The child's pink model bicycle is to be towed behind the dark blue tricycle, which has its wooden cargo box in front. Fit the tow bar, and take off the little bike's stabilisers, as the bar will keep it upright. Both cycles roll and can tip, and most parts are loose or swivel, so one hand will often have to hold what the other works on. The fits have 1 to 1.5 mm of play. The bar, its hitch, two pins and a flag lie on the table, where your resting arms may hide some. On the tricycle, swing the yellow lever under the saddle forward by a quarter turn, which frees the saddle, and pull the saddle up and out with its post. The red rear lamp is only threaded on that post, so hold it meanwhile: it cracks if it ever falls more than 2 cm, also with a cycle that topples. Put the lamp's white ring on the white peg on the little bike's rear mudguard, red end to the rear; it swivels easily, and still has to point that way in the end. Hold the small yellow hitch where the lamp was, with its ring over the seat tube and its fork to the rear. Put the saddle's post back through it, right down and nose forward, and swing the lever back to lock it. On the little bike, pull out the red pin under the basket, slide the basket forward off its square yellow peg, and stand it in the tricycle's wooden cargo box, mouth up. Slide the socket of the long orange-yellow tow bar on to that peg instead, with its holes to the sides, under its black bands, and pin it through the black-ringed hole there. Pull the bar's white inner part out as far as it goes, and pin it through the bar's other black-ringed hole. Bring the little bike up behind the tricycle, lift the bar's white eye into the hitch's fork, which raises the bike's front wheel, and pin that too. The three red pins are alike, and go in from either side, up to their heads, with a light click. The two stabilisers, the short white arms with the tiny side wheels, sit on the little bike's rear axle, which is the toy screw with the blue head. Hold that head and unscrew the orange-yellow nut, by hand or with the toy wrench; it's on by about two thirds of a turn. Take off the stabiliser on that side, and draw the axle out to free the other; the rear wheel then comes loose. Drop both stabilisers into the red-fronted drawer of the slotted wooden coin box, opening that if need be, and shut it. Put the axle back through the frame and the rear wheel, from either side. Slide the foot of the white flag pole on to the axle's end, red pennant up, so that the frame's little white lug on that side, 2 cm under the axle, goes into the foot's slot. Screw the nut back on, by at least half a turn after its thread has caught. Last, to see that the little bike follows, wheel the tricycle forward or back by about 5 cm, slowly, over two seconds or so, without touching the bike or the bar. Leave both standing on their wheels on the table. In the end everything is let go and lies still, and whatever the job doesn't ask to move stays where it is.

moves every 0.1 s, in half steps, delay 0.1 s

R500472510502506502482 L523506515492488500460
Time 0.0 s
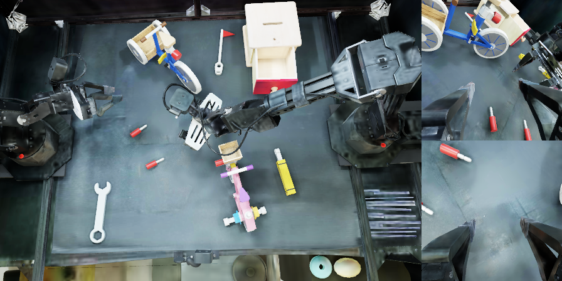C572 R478720333445579526544500590060 L436696346585533542553444436060

R499444520504512504482 L549510528486474499460
R497436522502512504490 L553504527488476497462
R490422534502514508500 L561498527494472494481
R490418550504516510500 L567498533494466490493
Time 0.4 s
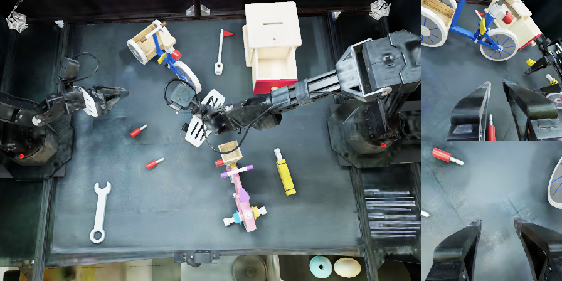C572 R479716335448580530549498587043 L441700350578538550562441447011

R488426549504514510500 L559496525498472492500
R489426556503514512500 L555494527500470490500
R491428562504516510500 L557496529503466488500
R491432554504514510500 L549494524505472488500
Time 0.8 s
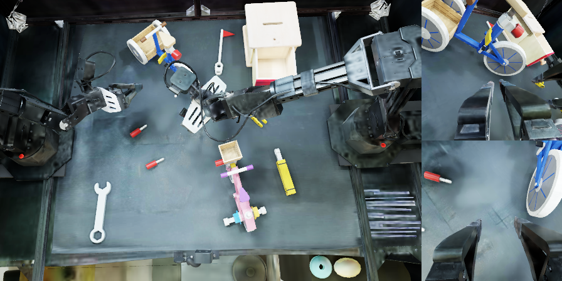C572 R479708343449578536556498583043 L450702356568536563569439461006

R491432560504514510500 L543494524507470486500
R491428564503514512500 L541494528507466486500
R491436558504512510500 L535492524507472488500
R489436562504514510500 L529490525507472486500
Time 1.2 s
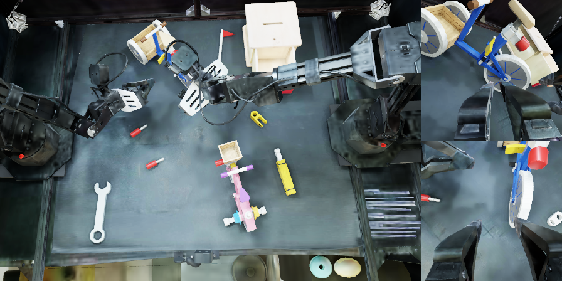C572 R480701353451576542563498578043 L457703360557531576572437471006

R487440559504514510500 L527488525509472484500
R487444559504514510500 L525490523509474486500
R490454544504508508500 L519486515507482488500
R484470535504506508500 L513486513504486490500
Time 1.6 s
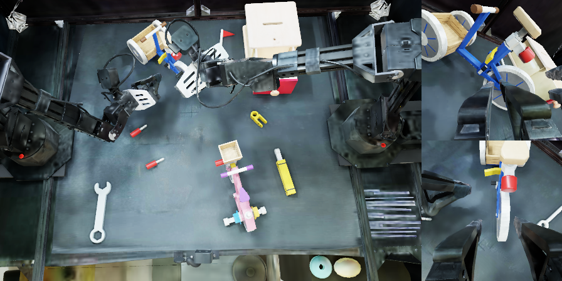C572 R479696363452575546569499573043 L461704365546524586573434480006

R481480527504506508500 L512486511504486490500
R479484529504506506500 L511484513502486490500
R481486529504506506500 L510486510502488490500
R483488527504506506500 L510484510502490490500
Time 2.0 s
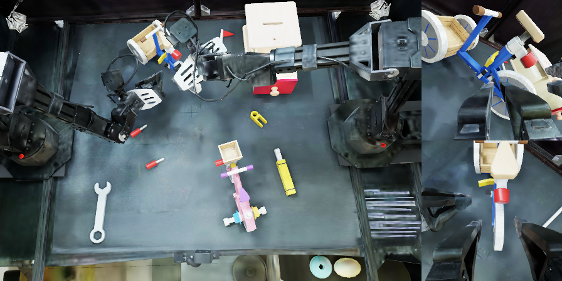C572 R478695367452573549571499571043 L462705367540522589572433484006

R483488523502506506500 L508484510504490492500
R483488521502504506500 L508482510502490492500
R485486523502504506500 L506484510502490492500
R485484521502504506500 L506484510502492492500
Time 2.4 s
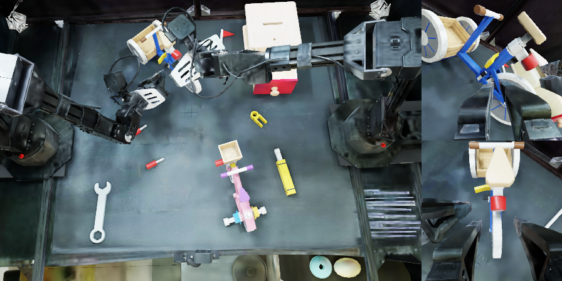C572 R477695370453573550572499569043 L463705368536520591572432487006

R487484515502504504500 L504484508502494494500
R490484510 L504482506502496494500
R490482508 L502482504502498494500
R490482506 L504482504
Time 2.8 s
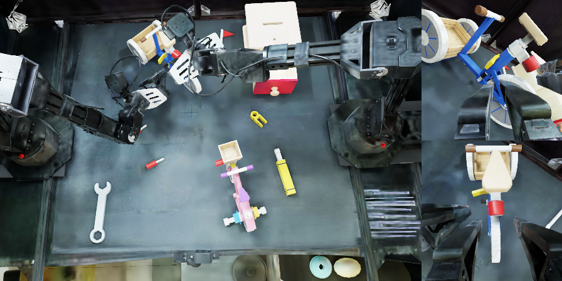C572 R476696371454573551573499568043 L463705368533519592572431488006

R490482504 L504482504
R494486504 L504484502
R496492504 L504486500
R498494502 L502490500
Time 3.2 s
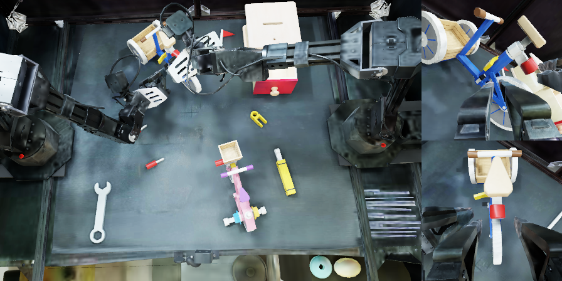C572 R475694372453572552573499568043 L463704369533518593571430488006

L502494500
hold
hold
hold
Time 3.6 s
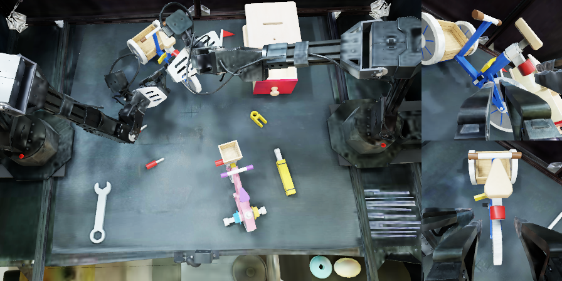C572 R475694372453571552574499568043 L463703369533517593570430488006

R496506506 L502500510
R491512512 L505500516
R489516514502498502500 L507502520
R494512508 L503504512
R494512504 L504506510
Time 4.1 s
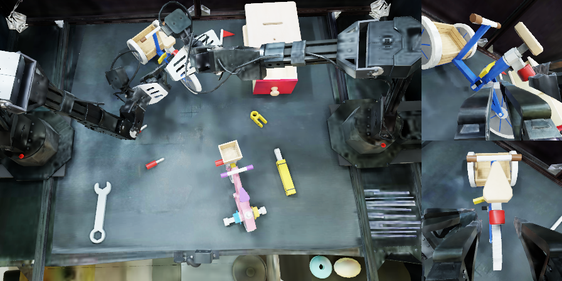C572 R473695374452571552574500568043 L464703372533517593569429488006

R494514506 L506508510
R494518510 L505510514
R492516510 L507512514
R494510508 L506512510
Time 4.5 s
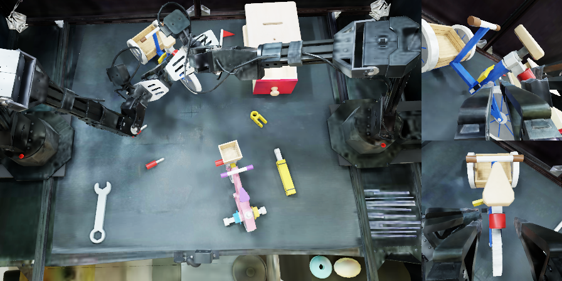C572 R473697375452570552573500568043 L465702374533516593569429488006

R496504502 L504512504
L502512500
L502512498
L500514498
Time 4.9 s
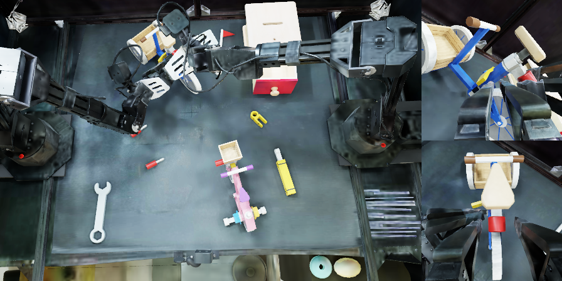C572 R472698376452570552573500568043 L465702375533517593569429488006

R498504498 L500508498
R498500498 L500506500
hold
hold
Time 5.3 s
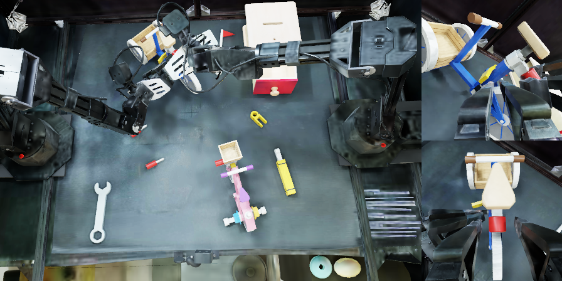C572 R472698376452570552573500568043 L465704375533517593570430488006

hold
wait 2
R500500500502500500460
R500502500500500498460
R500502498500500498472
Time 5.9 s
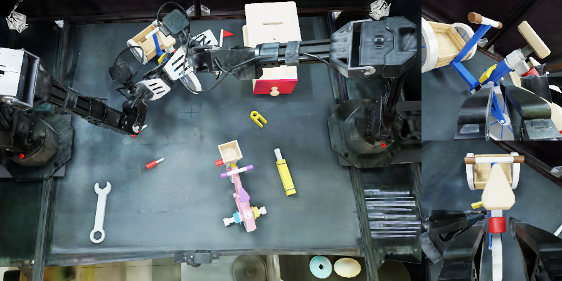C572 R472698376452570552573500568025 L465704375533517593570430488006

R500502498500500498480
R500502498500498500480
R500500498500498500480
L486502503
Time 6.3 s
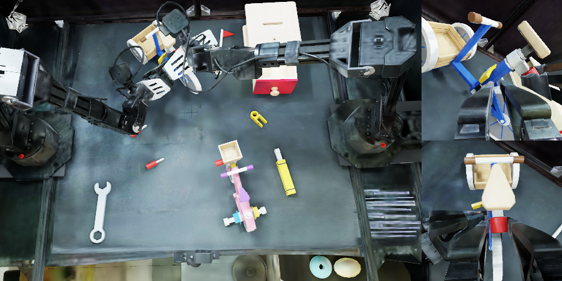C572 R472698376452570552573500568021 L465704375533517593570430488006

L476500509
L467500516
L465498522
L469496529
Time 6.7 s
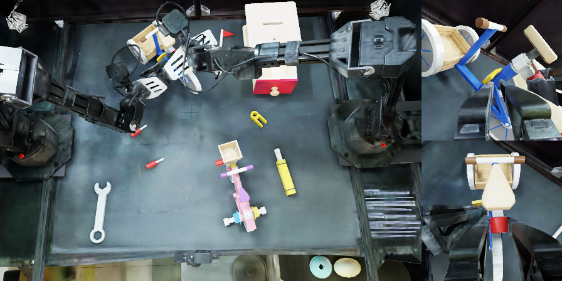C572 R472698376452570552573500568021 L463704376534517593570429488006

L474496533
L484494535
L492496536
L495494524
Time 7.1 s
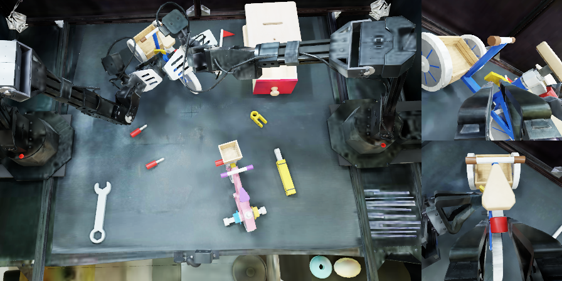C572 R472698376452570552573500568021 L460704382533517593570430488006

L496496510
L487490473496502498500
L477486443494504496500
L479486435494506496500
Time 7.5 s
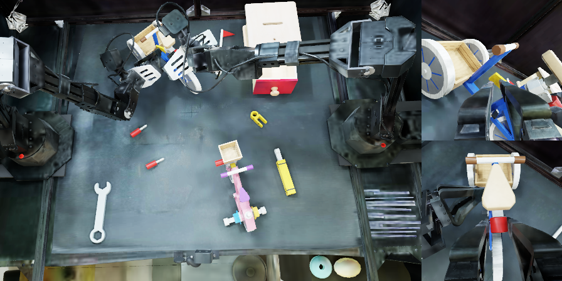C572 R472698376452570552573499568021 L458704383533518593570429489006

L484490447484512491500
L484492465475516485500
L483494473467518480500
L487496473465518480500
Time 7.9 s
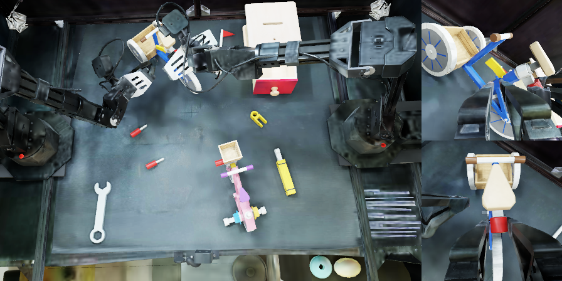C572 R472698376452570552573499569021 L457702374542525587563423492006

L489494475465518480500
L489490475465516480500
L491486480465514480540
L493484482465514478540
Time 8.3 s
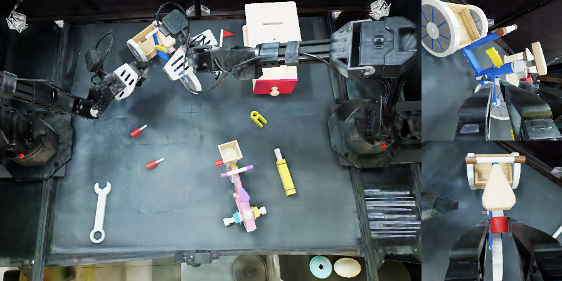C572 R472698376452570552573499569021 L456700370553537576552415505013

L496480490465512478535
L498480496463510478515
L500476506461508480505
L504474510461508482500
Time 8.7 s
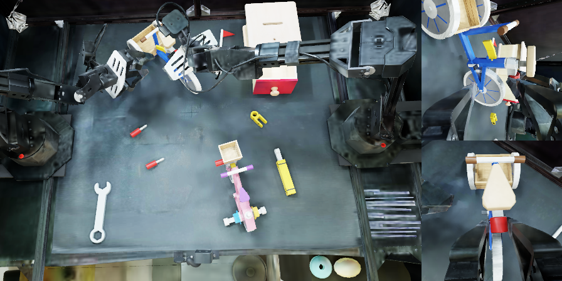C572 R472698376452570552573499568021 L455696369563544563540411523053

L509466518461508486500
L515462521460510490500
L517458525460514492500
L517456527458516494500
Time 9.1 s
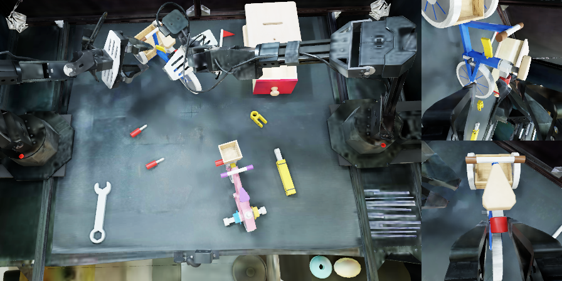C572 R472698376452570552573499568021 L456692372569554548534417544053

L517456527460518496500
L517460527458516500500
L517464525458516504500
L517466525458516508500
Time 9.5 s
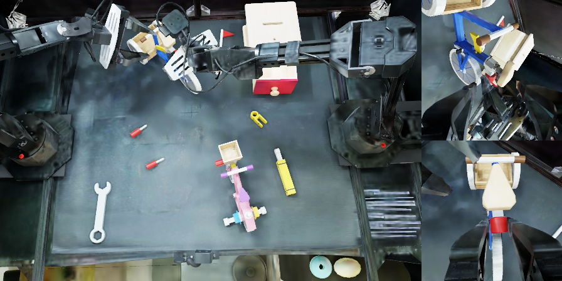C572 R472698376452570552573500568021 L459685377573563527537430561053

L517468523461518512500
L517468521461518516500
L521472519465518520500
L523476517467520522500
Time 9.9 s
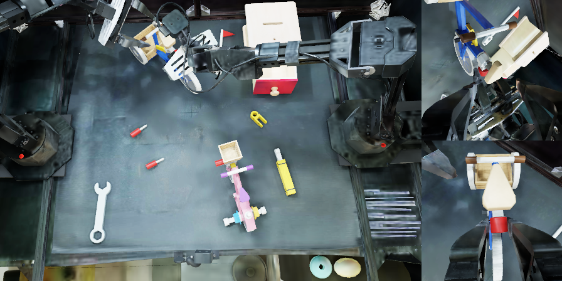C572 R472698376452570552573500568021 L461681381569573504549451572053

L526486507469520525500
L524500501471520527500
L520508493475518527500
L517506489479516523500
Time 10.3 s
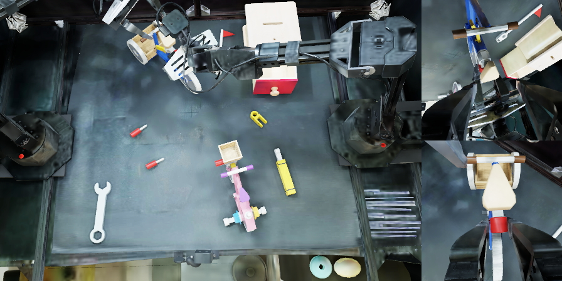C572 R472698376452570552573500568021 L464681383555581482562474574053

L515506485481514519500
L515504485485512519500
L513504483485512519500
L513502485487512519500
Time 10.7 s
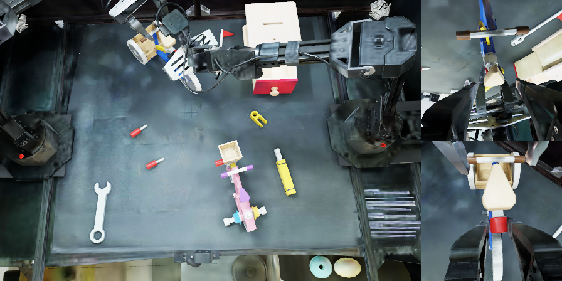C572 R472698376452570552573500568021 L465684382542586469570491571053

L511500484489510514500
L511494488494506506500
L508490490
L506488492
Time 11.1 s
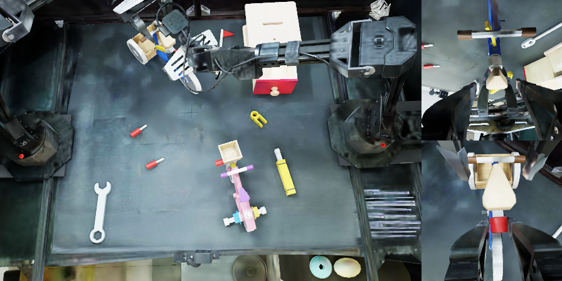C572 R472698376452570552573500568021 L466685381533587463573501568053

L508488492
L508488492
L506490492
L504494494
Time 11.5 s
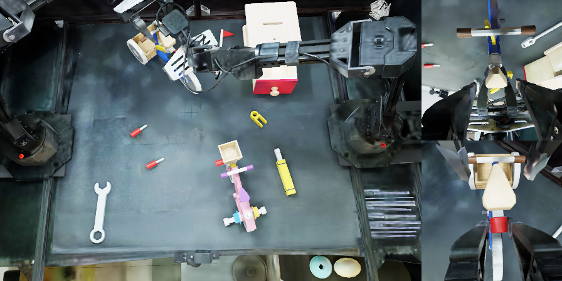C572 R472698375452570552573500568021 L466685381533587463573501568053

L502494496
hold
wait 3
L506506494502496500500
L511510488504494498500
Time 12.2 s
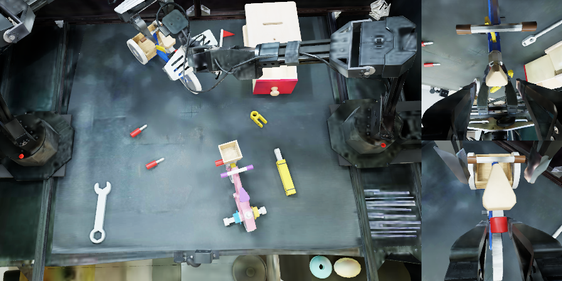C572 R472698375452570552573500568021 L467684380533587462573501568053

L513514485504494498500
L507510486
L502510490
L500514492
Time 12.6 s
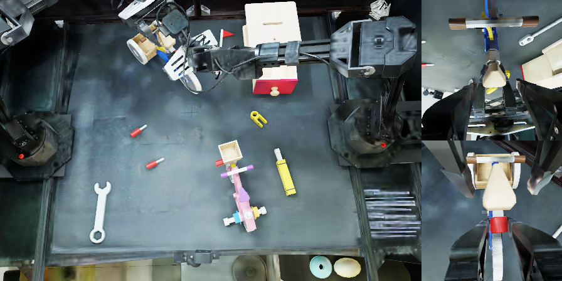C572 R472698375452570552573500568021 L469686379535587465571499570053

L502516490
L503518488
L501516488
L498514492
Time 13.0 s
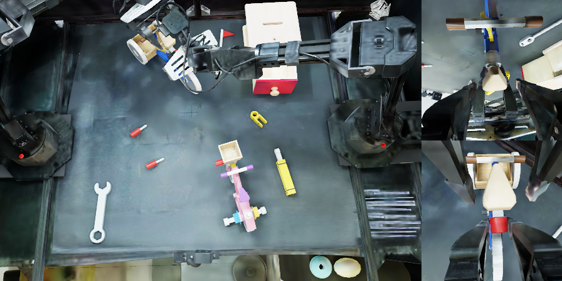C572 R472698375452570552573500568021 L470688378535587466571499570053

L498510494
L496506496
L496506496
L496506496
L496506496
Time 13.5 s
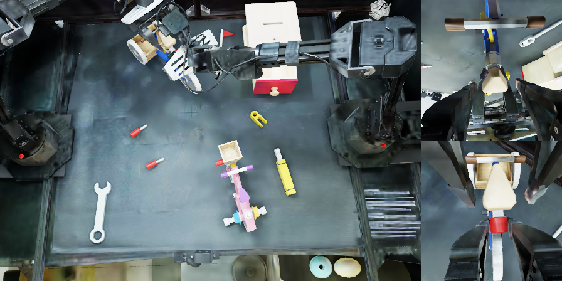C572 R472698375452570552573500568021 L470689378535587466571499570053

L496504498
hold
hold
hold
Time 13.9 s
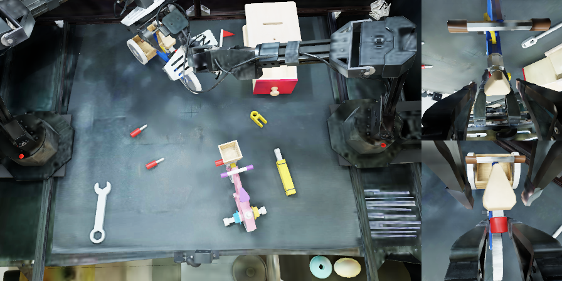C572 R472698375452570552573500568021 L470689377535587465571500570053

hold
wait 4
L502498498500500500460
L500500500500500500460
L500500500500500500460
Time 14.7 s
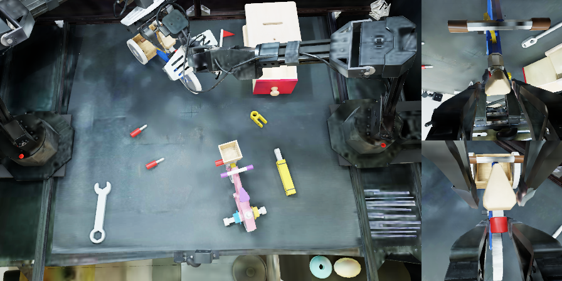C572 R472698375452570552573500568021 L470689377535587465571500570037

L500500500498500500467
L500500500498500500467
L500500502500500500467
R500498502498500498490 L500482500
R500496502496500496490 L500468500
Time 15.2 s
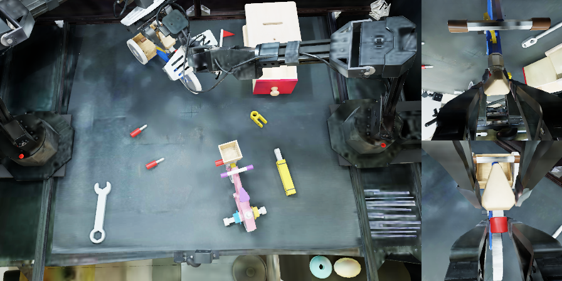C572 R472698375452570552573499569021 L470689377535587465571500570033

R500498500494502496490 L500460502
L500468502
R496498504 L498472504
R496498506 L500472504
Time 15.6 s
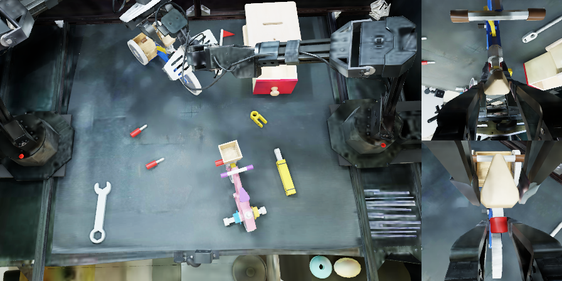C572 R472698375453573550573499569021 L470685376535587464572500569033

R496498506 L498472506
R498498506 L500472506
R498500504 L500472506
R498500504 L500474506
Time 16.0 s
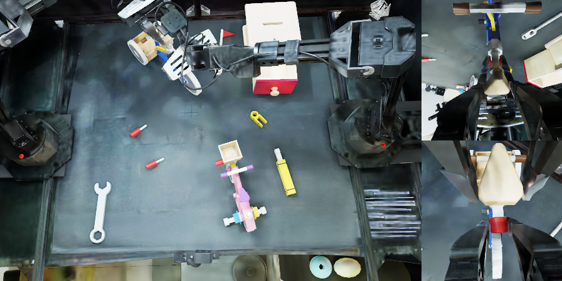C572 R472698375454573550573499568021 L470682376534587464572500569033

R500500504 L500476504
R500498504 L500482506
R500500504 L500486506
L502490506
